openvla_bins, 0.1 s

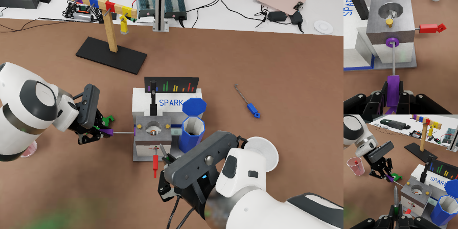R -6 100 528, -49 -21 85, 80 -49 34, 10. L -210 57 785, 55 40 74, -2 88 -47, 21. Camera 848, 7 -49 -87

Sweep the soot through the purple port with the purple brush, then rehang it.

128 128 128 128 128 128 0 130 128 128 128 128 128 0
